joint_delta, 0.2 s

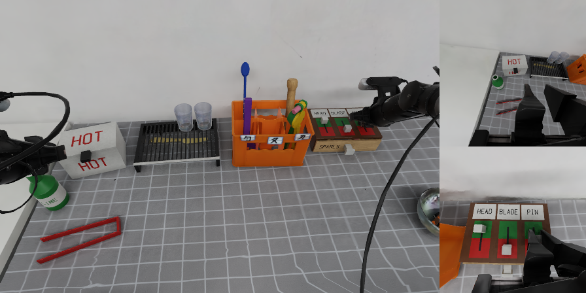R joints -7 127 -91 11 23 -15, 552 -358 72, 58 0 -82, 0 -100 0, 16. L joints 4 57 -48 5 39 -8, 286 334 277, 74 9 -67, 12 -99 0, 30. Camera 11 35 589, 66 2 -75, 0 -100 -3

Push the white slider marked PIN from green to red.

R496481536513485483492 L500500500500500500501
